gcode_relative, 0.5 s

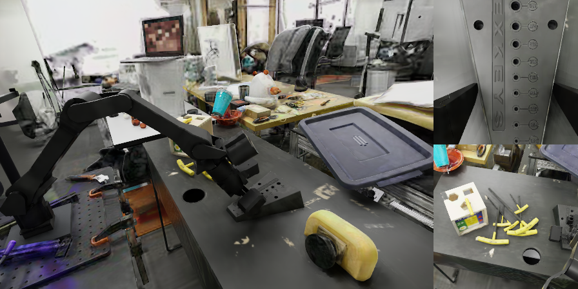R 517 -199 26, 52 -1 -86, -2 -100 0, 78. Camera 212 -640 464, 41 81 -43, 87 -48 -8

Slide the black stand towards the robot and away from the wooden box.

G91 G1 X-1.2 Y-0.1 Z3.5 A0.3 B-0.3 C-0.4 S86.0
